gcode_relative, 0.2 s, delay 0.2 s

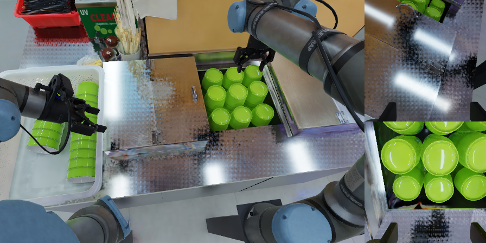R 557 -369 236, -25 -1 -97, 0 -100 1, 87. L 385 193 259, 2 -70 -72, -89 -34 31, 87. Camera 62 15 878, 42 -12 -90, -14 -99 6

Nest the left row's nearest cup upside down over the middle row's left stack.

T1 G91 G1 X0.2 Y0.3 Z0.3 A0.0 B0.0 C0.0 S87.6
T2 G91 G1 X0.0 Y0.0 Z0.0 A0.0 B0.0 C0.0 S87.6
